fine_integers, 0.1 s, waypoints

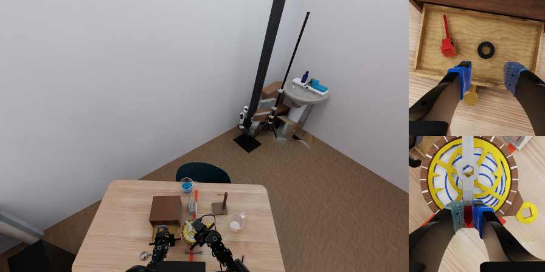R 248 -36 156, 35 37 -86, 72 -69 0, 12. L 261 150 51, 56 11 -82, 19 -98 0, 36. Camera -54 -70 1204, 71 1 -71, 2 -100 1
24825,-3599,15568,-26138,-11221,-7214,1161,26110,14988,5137,-29324,-2781,-9221,3565

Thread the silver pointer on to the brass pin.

24663,-3604,14923,-26226,-11177,-6976,0,26103,14989,5121,-29273,-2673,-9254,3642
